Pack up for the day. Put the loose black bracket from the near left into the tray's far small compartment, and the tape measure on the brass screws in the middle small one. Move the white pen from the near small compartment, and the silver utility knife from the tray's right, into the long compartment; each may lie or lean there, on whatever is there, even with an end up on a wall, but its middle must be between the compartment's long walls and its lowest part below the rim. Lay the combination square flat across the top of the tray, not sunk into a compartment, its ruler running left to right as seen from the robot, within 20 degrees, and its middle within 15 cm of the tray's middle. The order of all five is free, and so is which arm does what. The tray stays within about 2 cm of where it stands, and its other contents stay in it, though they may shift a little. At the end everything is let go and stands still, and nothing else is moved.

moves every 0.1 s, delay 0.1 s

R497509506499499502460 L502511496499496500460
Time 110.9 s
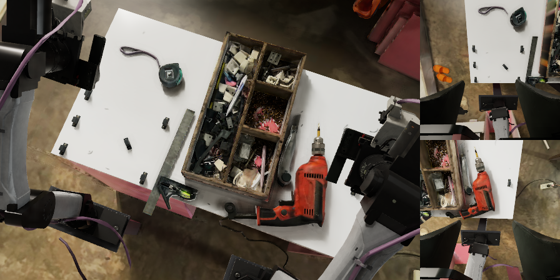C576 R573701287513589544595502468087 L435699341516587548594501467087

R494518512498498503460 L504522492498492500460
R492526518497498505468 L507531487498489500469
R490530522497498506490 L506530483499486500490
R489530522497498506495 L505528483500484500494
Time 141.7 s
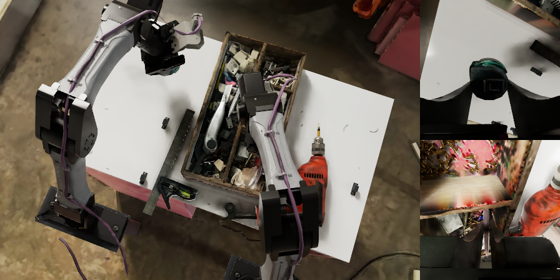C576 R537762308526597498593475475009 L475750366545589504514498401057

hold
L500504499
L500504499
L500504499
L500504499
L500504499
L500503499
L500503499
L499503499
L500503500
L499503500
L499503500
L500503500
L500503500
L499503500
L499503500
L500503500
R500488500 L500503500
R500476500 L499503500
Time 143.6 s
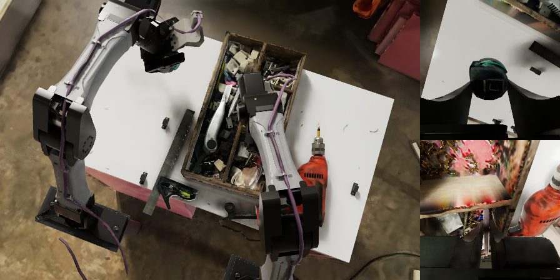C576 R537762308526597498593474475009 L475748366546589506514499401057

R488465510504500501491 L499503500
R476460519507500502491 L500502500
R464473525509501503491
R456490528510502505491
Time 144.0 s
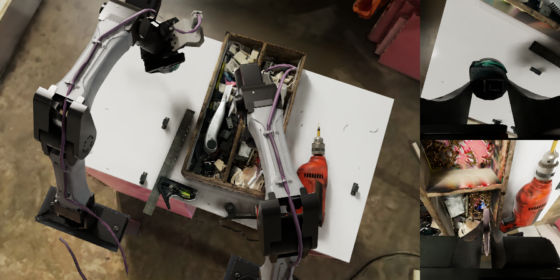C576 R535750311529596502593473475009 L475749366545589505514499401057

R453506524507504506491
R464514515502505505491
R464522515500505505491
R461525519502505506491
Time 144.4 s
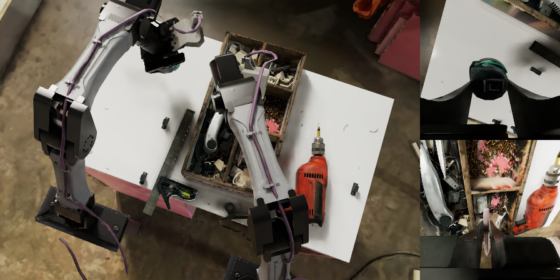C576 R525745318528595514593477473009 L475749366545589505514499401057

R460525520503504506491
R470532512501504506491
R481537506498504505491
R490541500495503504491
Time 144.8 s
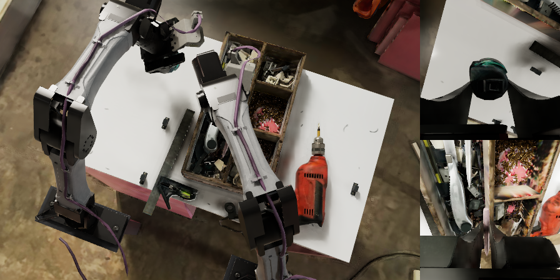C576 R517748324526594520593480470009 L475749366545589505514499401057

R492545493492502503491
R493540491491502503491
R493537491492502503491
R493535492493502503491
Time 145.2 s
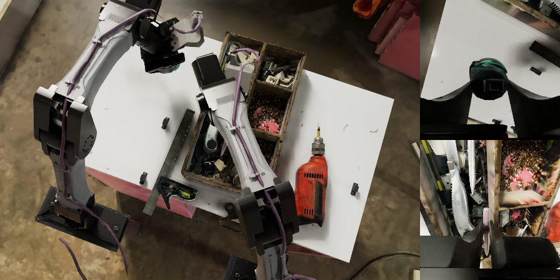C576 R516754326526594522593482469009 L475749366545589505514499401057

R494535491492502503491
R494534491492502503491
R494534492493502504491
R494535491492502503491
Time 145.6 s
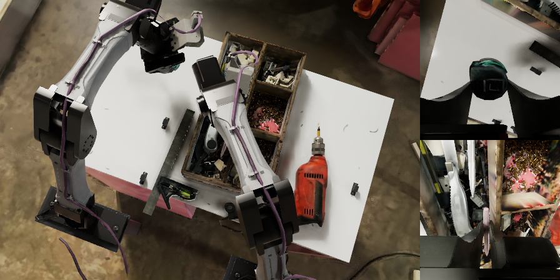C576 R516756326526594522593482468009 L475749366545589505514499401057

R494533490492501503491
R494530491492501503491
R494528491492501503491
R494527491492501504491
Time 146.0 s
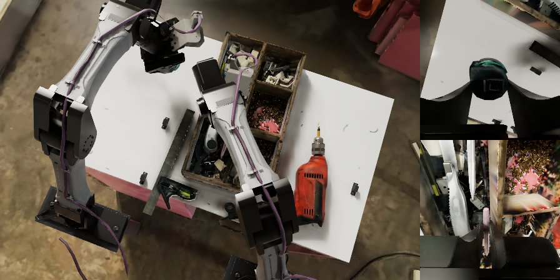C576 R516759326526594522593482468009 L475749366545589505514499401057

R494527491492501504491
R493527491492501503491
R493522491493501503491
R494513495496501504491
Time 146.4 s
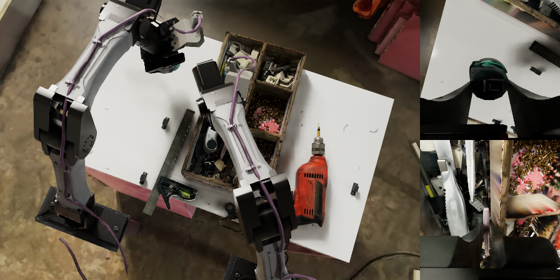C576 R516763324526595518593480469009 L475749366545589505514499401057

R496504498499501503491
R496503499
R496503499
R497502499499501502514
R497502499499501502509
R497491499499501502507
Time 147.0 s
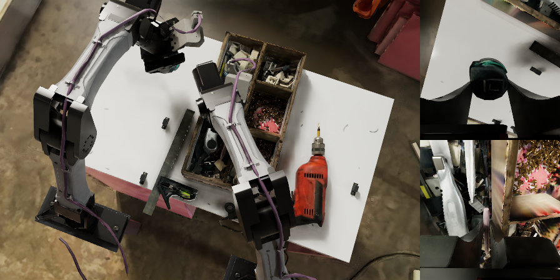C576 R516764324526595517593480469010 L475749366545589505514499401057

R496481499
R498466499
R502454504
R503455508505499500500
